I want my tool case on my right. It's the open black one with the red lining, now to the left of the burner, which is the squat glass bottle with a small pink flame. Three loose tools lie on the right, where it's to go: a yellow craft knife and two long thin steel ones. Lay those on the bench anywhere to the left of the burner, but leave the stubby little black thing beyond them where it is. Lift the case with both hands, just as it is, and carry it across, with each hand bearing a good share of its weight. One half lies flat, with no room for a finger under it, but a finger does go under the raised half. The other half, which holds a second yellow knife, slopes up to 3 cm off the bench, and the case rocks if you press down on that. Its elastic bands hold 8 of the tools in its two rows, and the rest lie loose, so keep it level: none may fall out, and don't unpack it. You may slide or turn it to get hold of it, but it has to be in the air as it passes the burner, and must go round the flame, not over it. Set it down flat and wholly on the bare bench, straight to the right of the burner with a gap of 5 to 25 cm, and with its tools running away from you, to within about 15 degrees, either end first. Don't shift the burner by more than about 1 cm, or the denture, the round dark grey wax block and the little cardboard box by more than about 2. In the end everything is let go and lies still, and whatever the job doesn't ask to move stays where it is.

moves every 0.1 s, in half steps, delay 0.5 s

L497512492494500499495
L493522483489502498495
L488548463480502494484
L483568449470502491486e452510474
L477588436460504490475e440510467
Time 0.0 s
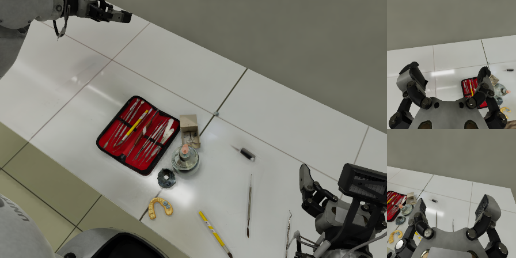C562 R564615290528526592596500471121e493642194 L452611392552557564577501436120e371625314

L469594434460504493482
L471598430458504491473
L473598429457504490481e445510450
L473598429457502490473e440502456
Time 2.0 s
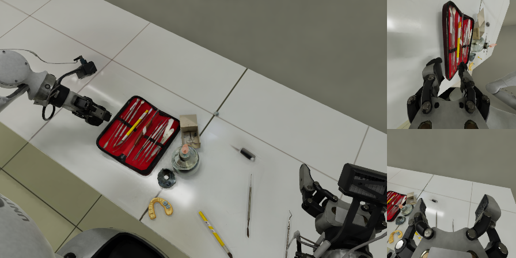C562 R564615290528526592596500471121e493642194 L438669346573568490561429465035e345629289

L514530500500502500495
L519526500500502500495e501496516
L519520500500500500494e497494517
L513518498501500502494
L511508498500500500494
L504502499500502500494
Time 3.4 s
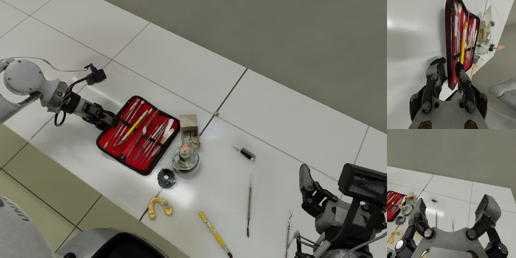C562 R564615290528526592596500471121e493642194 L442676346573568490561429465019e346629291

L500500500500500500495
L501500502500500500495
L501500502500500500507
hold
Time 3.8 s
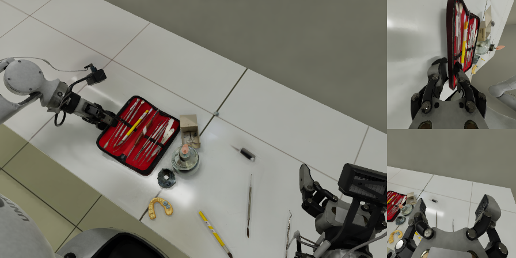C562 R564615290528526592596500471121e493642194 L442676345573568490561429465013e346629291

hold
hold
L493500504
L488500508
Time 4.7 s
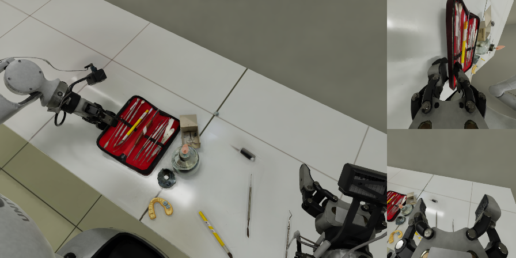C562 R564615290528526592596500471121e493642194 L442676346573568490561429464013e346629292

L437502546501502502500
L438502541501504502500
L439498542
L447498540
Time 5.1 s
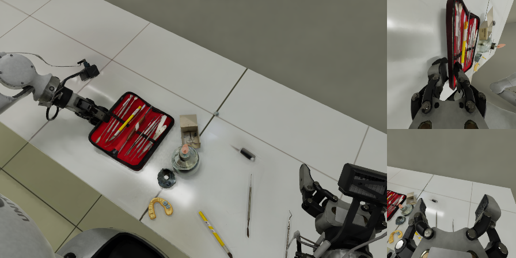C562 R564615290528526592596500471121e493642194 L435676350573567488560429463013e344627294

L457498533500500500500e481468529
L469498523e480468528
L477502515
L489502505
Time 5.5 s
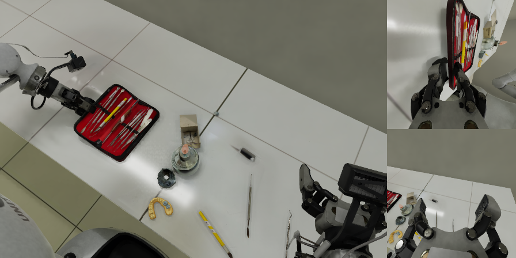C562 R564615290528526592596500471121e493642194 L425676357573567486559429462012e340622299

L497500502
hold
hold
R491514497494496499494
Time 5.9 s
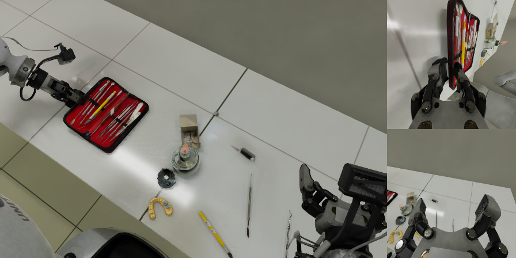C562 R564615290528526592596500471121e493642194 L415676364573567486559429461012e337617303

R478528493487490499494
R456558484473480496482
R438578478465472494486
R425598473458468494475
R421604471454464492483
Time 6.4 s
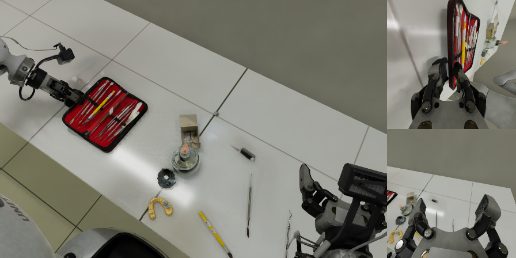C562 R564615290528527592596499471120e493642193 L415676364573567486559429461012e337617304

R417606468452462493474e538462427
R417604468452464493482e552454430
R419606467452464493475
R419604467452464493483
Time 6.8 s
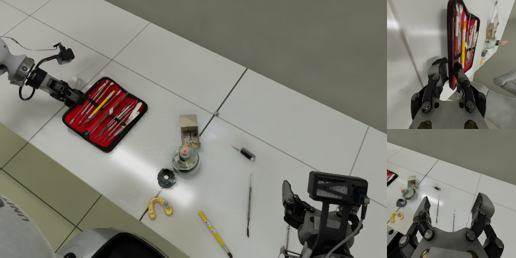C562 R556625288517540590598494484103e494641187 L415676364573567486559429461012e336617304

R423600470454464492477e572456482
R424594471455464494485e583452496
R431586468454464492484
R435576473457464492491
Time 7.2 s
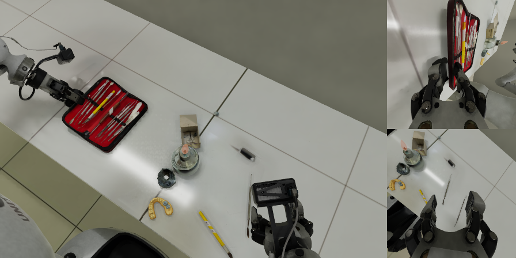C562 R538649281497570571598487516068e502633174 L415676364573567486559429461012e336617304

R452548486471474495495e554484541
R470524494482482498500e551476531
R492510496491492497500
R497502499
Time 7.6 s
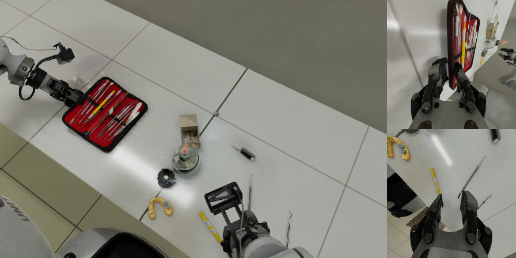C562 R522669274487590542590493543041e515626172 L415676364573567486559429461012e336617304

hold
hold
hold
hold
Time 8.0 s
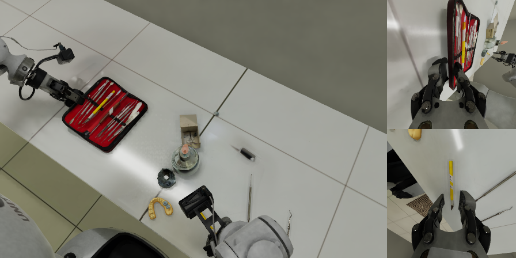C562 R514678271485596522582500558035e523623179 L415676364573567486559429461012e336617304

R499506503500498500493
R499512506500498500493
R497514507e524482508
R498514504500500500493e532472505
R504514499499498498494
R502512499
R500512500e519480504
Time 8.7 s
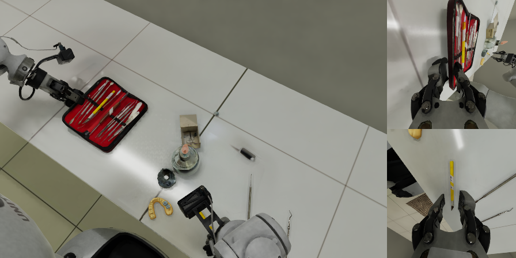C562 R514678271485597521581500559031e524623180 L415676364573567486559429461012e336617304

R500514500e524476503
R503512498
R500510500
R500510500
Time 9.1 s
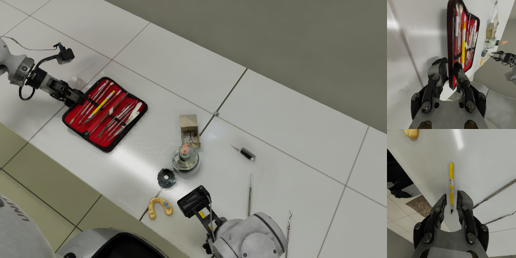C562 R513681272485597521581500559023e528620180 L415676364573567486559429461012e336617304

R498508501e515484505
R497508499e518480505
R500500500
hold
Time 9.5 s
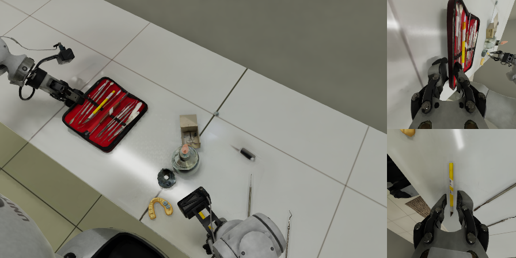C562 R513683272485597521581500559023e531617181 L415676364573567486559429461012e336617304

hold
hold
R498502501501500502477
R498502501503500501477
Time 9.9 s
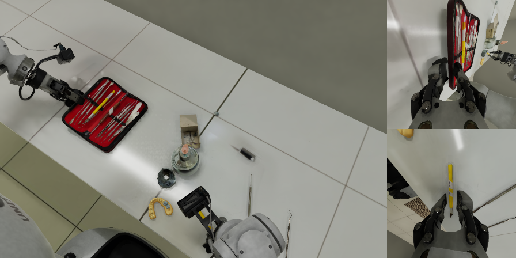C562 R513684273485596522581500559023e533615181 L415676364573567486559429461012e336617304

R500502500500500500489
R501502497500500500493
R499502498500500500493
R500500500500500500493
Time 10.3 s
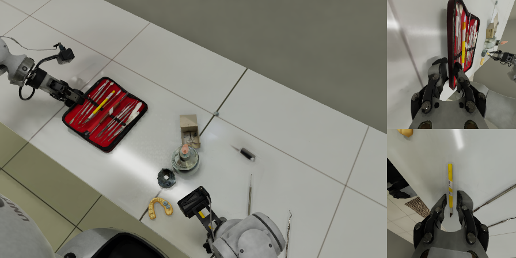C562 R514684272485597521581500559023e533615182 L415676364573567486559429461012e336617304

R500500500
hold
R495488503
R488474508
